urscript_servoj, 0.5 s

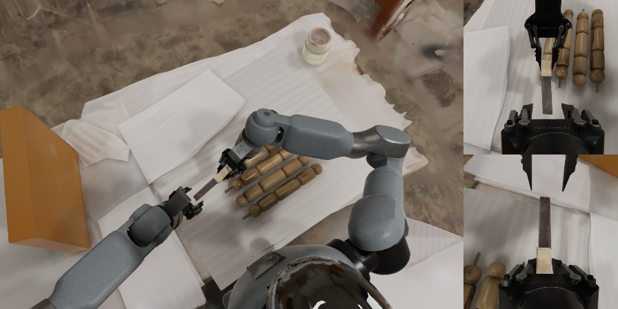R joints -30 44 -22 108 -6 -30 -71, 391 -75 149, 4 48 -88, 97 18 14, 26. L joints -29 -35 88 -125 -68 40 5, 365 35 212, 20 -47 -86, -98 -18 -13, 51. Camera 121 62 1306, 26 -17 -95, -55 -83 0
servoj([-0.5213, 0.7680, -0.3820, 1.8834, -0.1090, -0.5316, -1.2329]) # right
rq_move(189) # right
servoj([-0.5037, -0.6107, 1.5335, -2.1809, -1.1889, 0.6973, 0.0799]) # left
rq_move(126) # left

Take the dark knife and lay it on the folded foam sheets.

servoj([-0.5212, 0.7680, -0.3837, 1.8834, -0.1097, -0.5322, -1.2330]) # right
rq_move(233) # right
servoj([-0.4933, -0.7518, 1.6061, -2.1180, -1.2684, 0.6224, -0.0471]) # left
rq_move(147) # left
